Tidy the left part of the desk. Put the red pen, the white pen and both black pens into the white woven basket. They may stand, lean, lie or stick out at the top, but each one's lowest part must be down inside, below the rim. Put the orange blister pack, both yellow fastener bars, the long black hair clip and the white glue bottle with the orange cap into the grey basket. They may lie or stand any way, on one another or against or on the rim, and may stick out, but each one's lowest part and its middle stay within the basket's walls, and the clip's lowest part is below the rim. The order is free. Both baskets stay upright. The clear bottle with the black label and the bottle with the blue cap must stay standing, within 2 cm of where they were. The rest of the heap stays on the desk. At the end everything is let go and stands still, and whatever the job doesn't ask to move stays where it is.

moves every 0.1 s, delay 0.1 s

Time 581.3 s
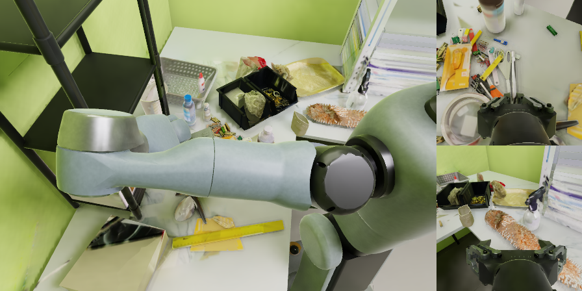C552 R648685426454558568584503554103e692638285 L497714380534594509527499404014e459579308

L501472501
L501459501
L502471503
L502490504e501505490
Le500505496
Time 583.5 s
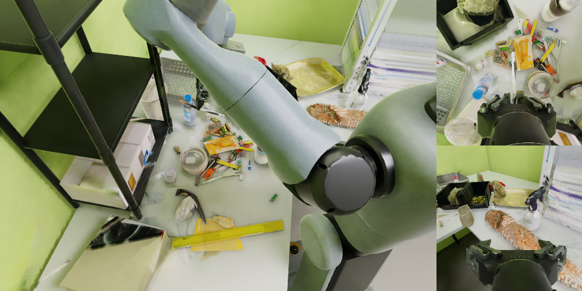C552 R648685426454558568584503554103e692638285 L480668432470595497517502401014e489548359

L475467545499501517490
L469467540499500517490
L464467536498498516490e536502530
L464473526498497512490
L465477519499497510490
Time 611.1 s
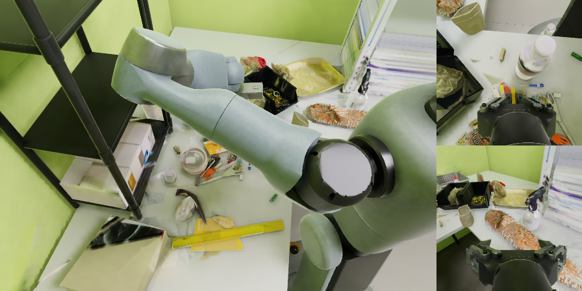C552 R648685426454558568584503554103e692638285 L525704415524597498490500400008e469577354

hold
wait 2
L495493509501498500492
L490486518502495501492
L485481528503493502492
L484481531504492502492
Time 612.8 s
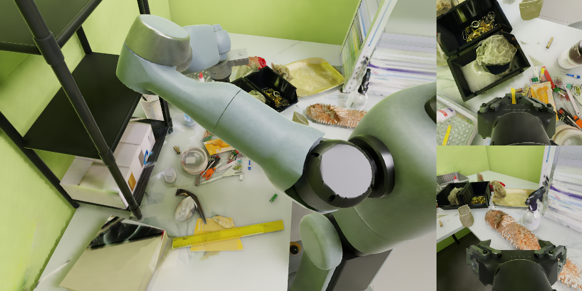C552 R648685426454558568584503554103e692638285 L507690445515598515519512402008e472574357

L482498520502494502492
L478499525503492502492
L474498529504491502492
L481498520503494502492
L482500520503494501492
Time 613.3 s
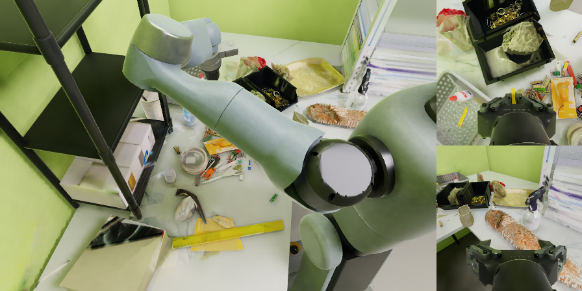C552 R648685426454558568584503554103e692638285 L497689456510597521529517406008e473576361

L478501524503493501492
L471502528504491502492
L480500520503494502492
L481501519503494501492
L478503524503493501492
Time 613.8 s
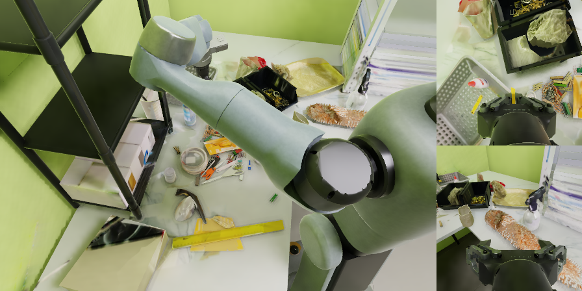C552 R648685426454558568584503554103e692638285 L488690466506596527539522411008e475579365

L472504527504491502492
L480502519503494501492
L481503519503494501492
L479506525503492501492
L476508528504491501492
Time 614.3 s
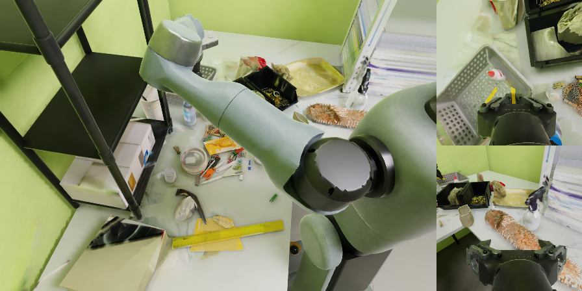C552 R648685426454558568584503554103e692638285 L477693478500595532550528418008e478585370

L480505519503493501492
L485510518503493500492
L489517525504492499492
L489521525504492499492
L489513517503494500492
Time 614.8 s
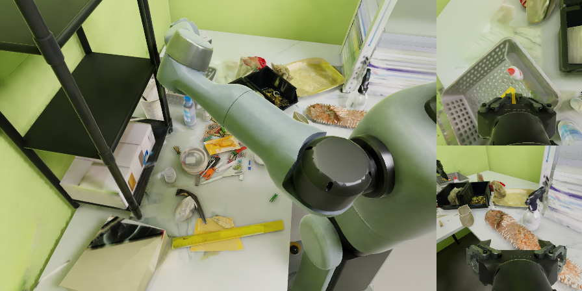C552 R648685426454558568584503554103e692638285 L471700489497593537560532427008e484594377

L493513509502496500492
L499515507502498499492
L502518504
L501513503501499499492
L500509504
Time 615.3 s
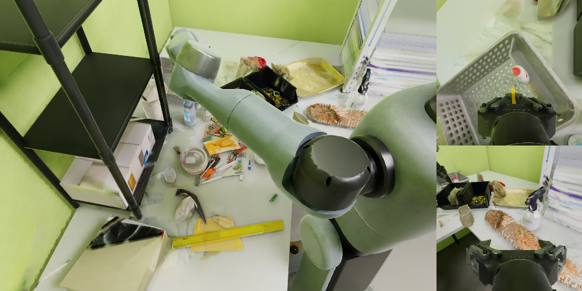C552 R648685426454558568584503554103e692638285 L470708492496592539563533430008e487601380

L500507503
L501506503
L501505503501499500492
L501505503
L501506501
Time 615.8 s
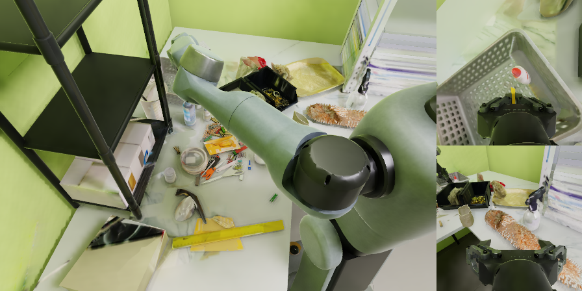C552 R648685426454558568584503554103e692638285 L470711493496591540564533431008e489604381

L501505502
L500502502
hold
hold
hold
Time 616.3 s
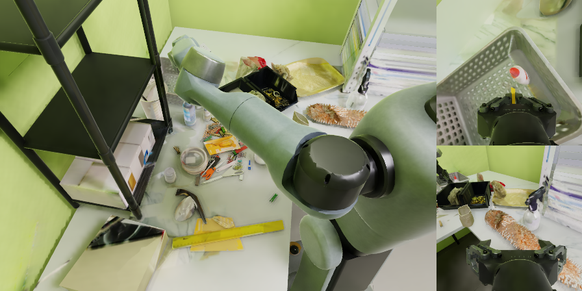C552 R648685426454558568584503554103e692638285 L470713493496591540564533431008e490606382

L500499501500499499514
L500498501500499499512
L500499500500500500509
hold
hold
hold
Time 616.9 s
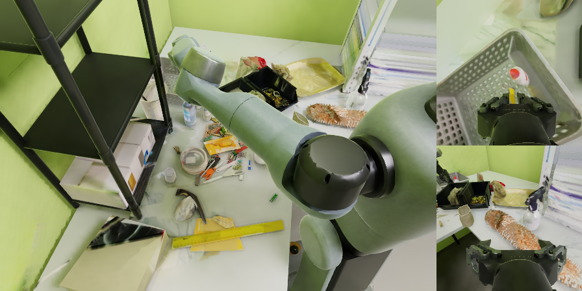C552 R648685426454558568584503554103e692638285 L471713493497591540564533431019e489605381

hold
L500488497500500500540
L500477493500500500540
L505464486499501500540
L512459477497503500529
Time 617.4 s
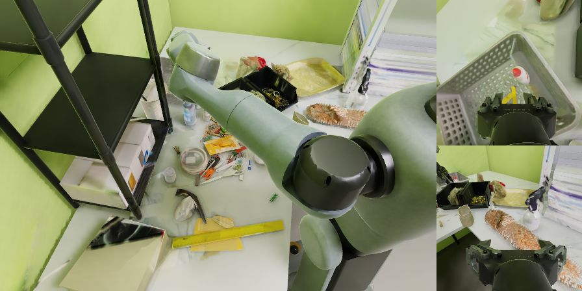C552 R648685426454558568584503554103e692638285 L470704490496592540565533431059e485598377

L523462469495506500517
L529469462493507500508
L529481462493507500500
L524489466494507500500
L521493467495506500500e496476488
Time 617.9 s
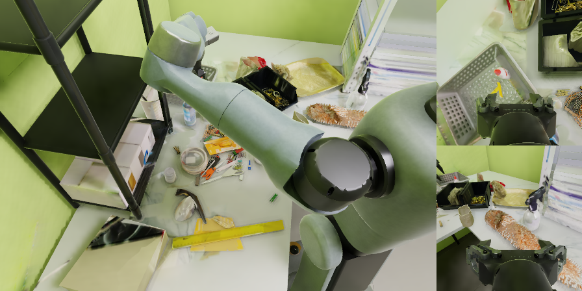C552 R648685426454558568584503554103e692638285 L480689473499595531558526422076e477582367

L513497480497503500500e500481495
L512499480497504500500
L514502471496505501500
L517502465495505500500
L512502479497504500500
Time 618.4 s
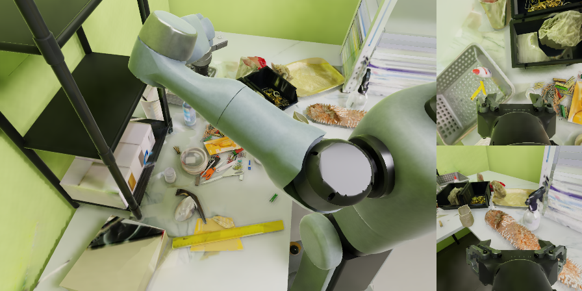C552 R648685426454558568584503554103e692638285 L487689460500597524552521417076e475574362

L510504479497504500500e502486497
L512506471496504500500e502483495
L515507465495505501500
L512505478497504500500
L509507478497504500500
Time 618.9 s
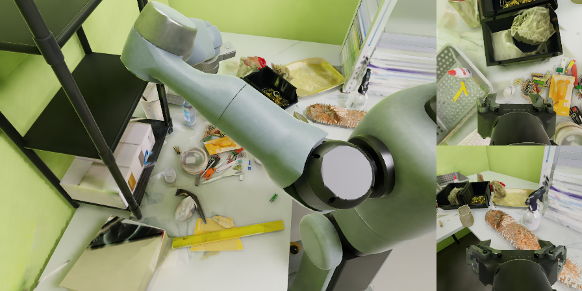C552 R648685426454558568584503554103e692638285 L493691448501598518546516413076e475568359

L509509472496504500500e502490496
L512512465495505499500e503488496
L508507478497504500500
L507509479496504500500
L507513472495504500500
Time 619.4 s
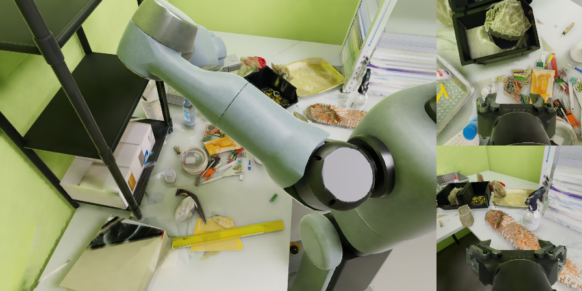C552 R648685426454558568584503554103e692638285 L496695436502599512540510409076e475565357

L508515468495505499500
L506510478497503499500e504492501
L504508483497502500500e507491504
L504508484497503500500
L504509484497503500500
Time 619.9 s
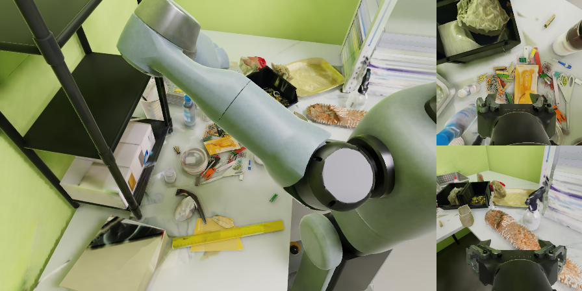C552 R648685426454558568584503554103e692638285 L499701424503600505535504406076e476563357

L504508486498502500500
L503506489498502500500
L502505490e506494505
L502505492e507493505
L502503493499501500500
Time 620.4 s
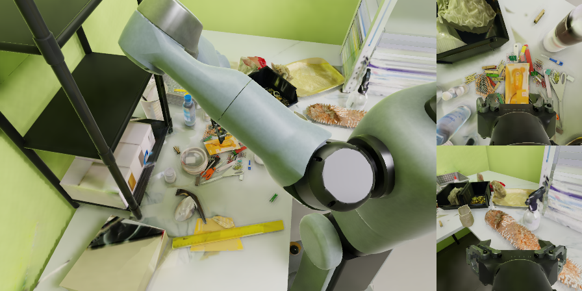C552 R648685426454558568584503554103e692638285 L500703419503600503533502405076e476563358

L502503494
L502503494499502499500
L502503494
L501502496e505496504
L501502498e505496504
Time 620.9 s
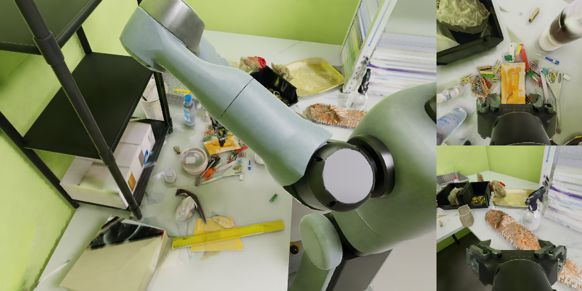C552 R648685426454558568584503554103e692638285 L501705417504600502531500405076e477562359

L500500499
hold
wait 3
L502509500
L503516501
L503518500
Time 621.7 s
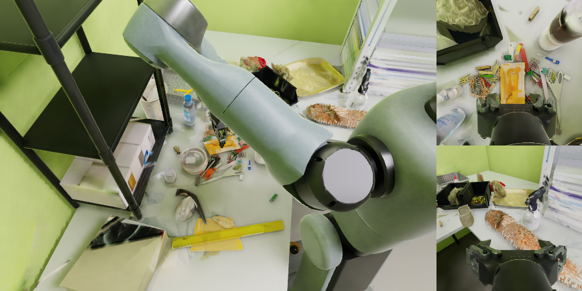C552 R648685426454558568584503554103e692638285 L501708417504600502531500405076e478562360

L502513502
L501509502
L501507501
L501507501e506501508
L501507501e506501508
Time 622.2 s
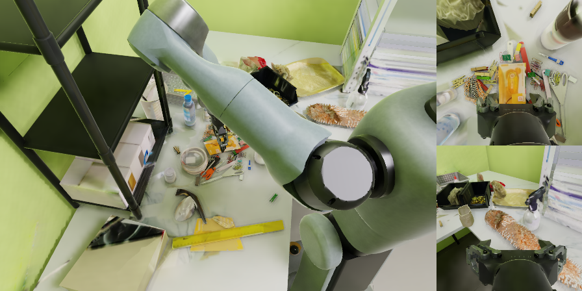C552 R648685426454558568584503554103e692638285 L502713417505600502531500405076e479566363

L499506500
L499507500
L500507500
L500504501
hold
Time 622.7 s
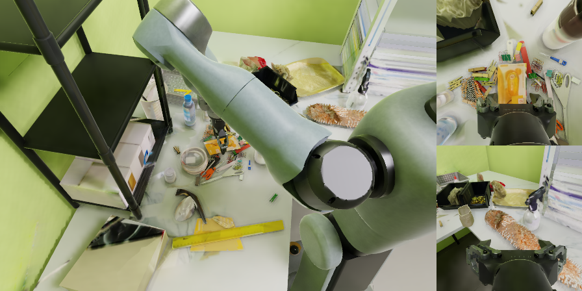C552 R648685426454558568584503554103e692638285 L502716417504600501531500405076e480567365

hold
hold
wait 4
L500501500500500500460
L500501500500500500460
L500501500500500500460
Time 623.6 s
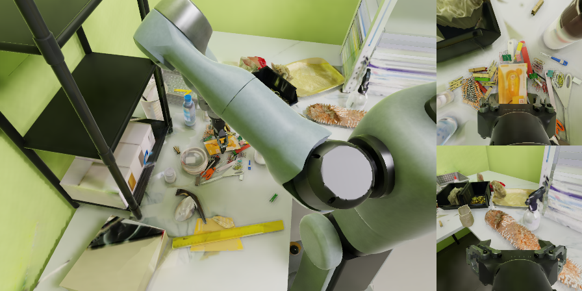C552 R648685426454558568584503554103e692638285 L502716417504600502531500405065e480567365

L500501500500500500460
L500501500500500500460
L500501499500500500460
L500494499
L500488500
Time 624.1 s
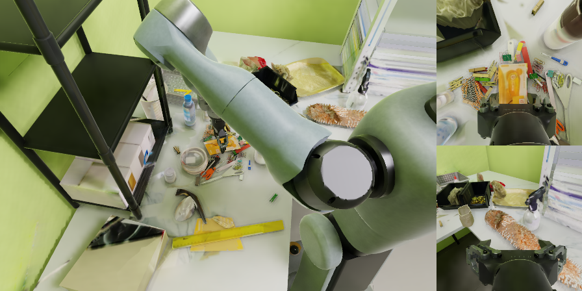C552 R648685426454558568584503554103e692638285 L502715417504600502531500405065e480566364

L500471500
L498459499
L499471501
L500491500
L500500497
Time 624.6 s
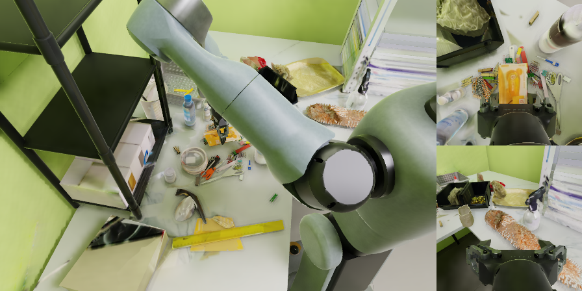C552 R648685426454558568584503554103e692638285 L502703418504600502530501405065e480559360

L499500498
hold
hold
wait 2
L497491507501498502490
L495482514502497503490
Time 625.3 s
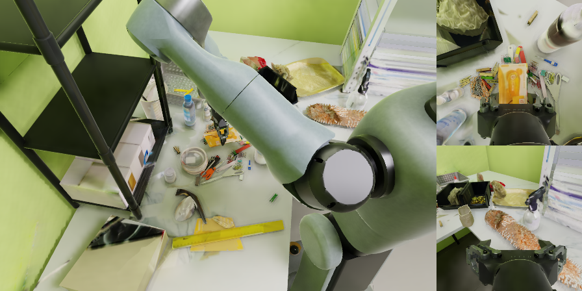C552 R648685426454558568584503554103e692638285 L501703418503600502532500405065e481558360

L493468526504497504490
L489460533505495505490
L486456538506494505490
L485457537506494505490e519476501
L481460540506494506490e522479506
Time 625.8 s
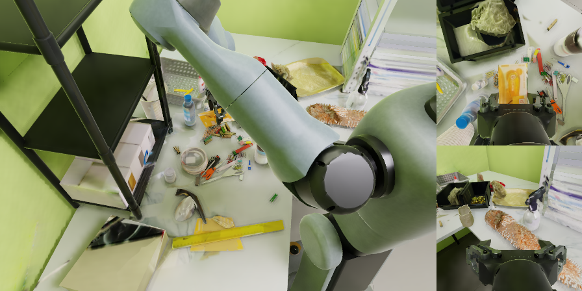C552 R648685426454558568584503554103e692638285 L496684432495600508541510409065e485551359

L476464542506494507490
L475475538505494505490
L478483534505495504490
L479488532504496503490e516498515
L488493520502498502490e517495512
